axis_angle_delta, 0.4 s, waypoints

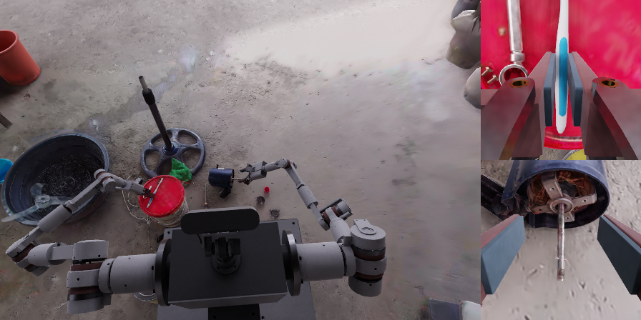R 595 -56 111, 20 66 -72, 97 -23 6, 58. L 437 393 272, 11 -32 -94, -31 -91 27, 9. Camera -132 -42 1502, 51 -1 -86, -6 -100 -2

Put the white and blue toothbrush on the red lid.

right rotation: 0.57 -0.77 -0.28 0.2; gripper: 5.8
left position: -0.1 -0.2 -0.5; rotation: 0.51 -0.42 -0.75 0.2; gripper: 2.0
